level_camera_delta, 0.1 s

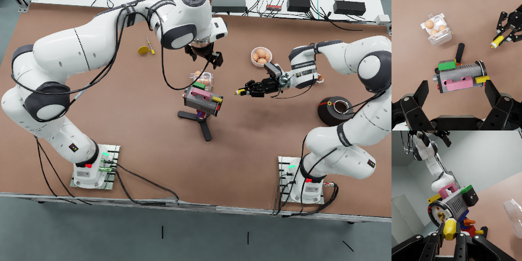R 232 1062 607, -96 -1 -27, -24 50 83, 22. L 48 860 620, 14 99 10, 88 -7 -48, 88. Camera 1276, 1 93 36, 100 -1 0

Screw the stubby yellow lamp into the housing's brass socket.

R500500499500500499478 L518521489505525512499
